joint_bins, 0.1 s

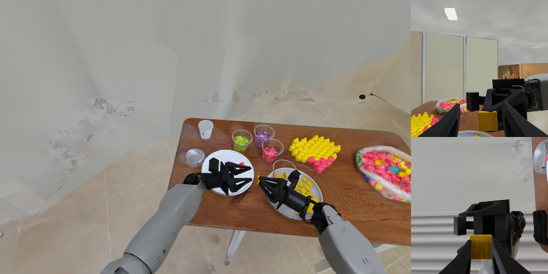R joints 13 -26 7 100 -111 -44 10, 496 -143 198, 58 81 5, -2 8 -100, 20. L joints 17 12 -36 -67 47 -23 77, 512 -97 219, -8 -89 45, -100 9 0, 43. Torso joints -205. Base. Camera 157 58 819, 66 -2 -75, -2 -100 0

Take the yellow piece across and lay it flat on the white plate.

125 126 134 125 125 131 139 46 128 128 128 128 128 128 128 126 128 128 128 128
